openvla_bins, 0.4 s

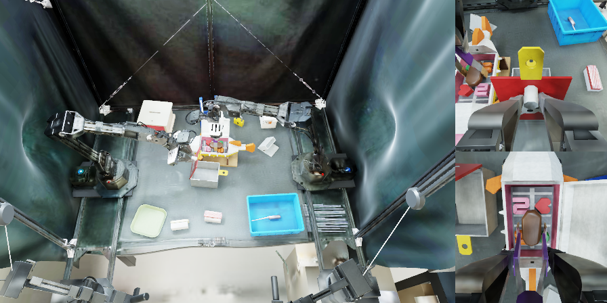R -51 -75 1415, -8 53 84, 6 -84 53, 33. L -152 28 1344, 71 42 56, -9 84 -53, 18. Camera 1340, 1 -53 -85

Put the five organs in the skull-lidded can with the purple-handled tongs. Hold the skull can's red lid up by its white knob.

128 128 128 128 127 128 92 128 127 128 128 128 128 57
